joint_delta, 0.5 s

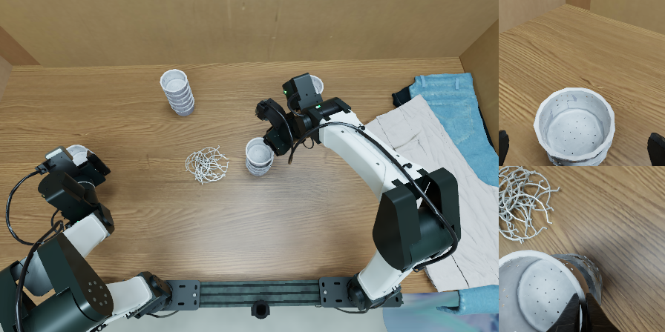R joints 22 110 83 -42 -23 -20, 384 -31 126, 15 48 -87, 74 -64 -22, 5. L joints 35 90 26 41 0 0, 329 483 119, 75 53 -39, 57 -82 0, 90. Camera 75 32 801, 33 -2 -94, -2 -100 1

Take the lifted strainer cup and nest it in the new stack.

R500500500500500500495 L502502504500494498501
